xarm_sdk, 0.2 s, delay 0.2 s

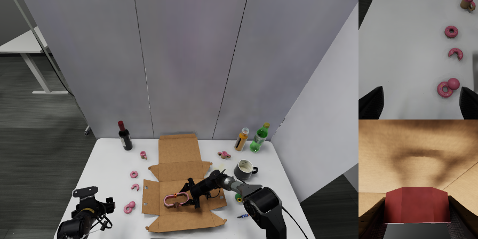R 287 14 48, -16 70 -69, -97 -23 -1, 55. L 195 352 217, 60 14 -79, 23 -97 0, 79. Camera -46 32 945, 71 2 -71, 3 -100 1
right.set_servo_cartesian([287.4, 14.4, 48.3, -179.1, 46.1, -76.1])
right.set_gripper_position(471)
left.set_servo_cartesian([195.1, 351.9, 217.2, 179.8, -38.0, 13.6])
left.set_gripper_position(679)

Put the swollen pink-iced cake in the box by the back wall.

right.set_servo_cartesian([287.0, 14.7, 29.8, -179.3, 46.0, -76.6])
right.set_gripper_position(423)
left.set_servo_cartesian([193.2, 354.6, 214.4, 180.2, -36.4, 13.9])
left.set_gripper_position(681)
